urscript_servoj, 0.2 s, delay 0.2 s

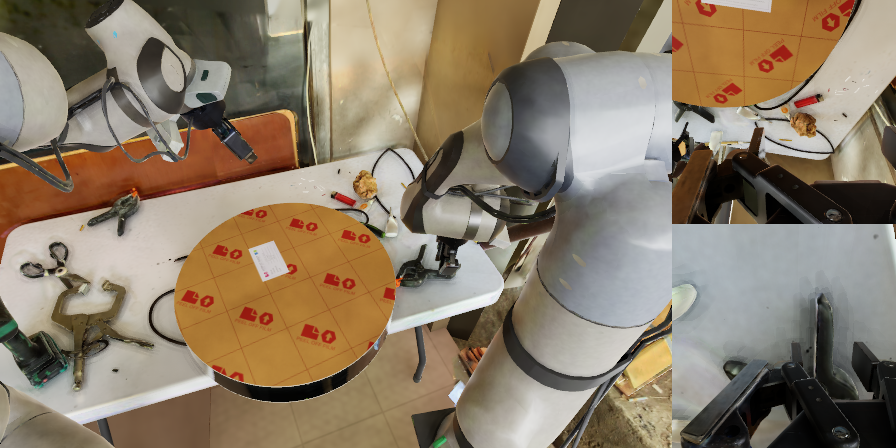R joints 33 3 -41 -158 13 161 -96, 386 -367 47, 1 3 -100, -97 24 -1, 44. L joints -34 -6 14 -124 -28 136 63, 542 51 326, 20 -42 -88, 91 42 0, 88. Camera -187 -10 865, 67 -12 -73, -17 -99 0
servoj([0.5800, 0.0535, -0.7094, -2.7589, 0.2246, 2.8032, -1.6713]) # right
rq_move(126) # right
servoj([-0.5868, -0.0981, 0.2464, -2.1710, -0.4827, 2.3772, 1.0990]) # left
rq_move(0) # left

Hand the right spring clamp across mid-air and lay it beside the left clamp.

servoj([0.5364, 0.1872, -0.5988, -2.7364, 0.4334, 2.8672, -1.8219]) # right
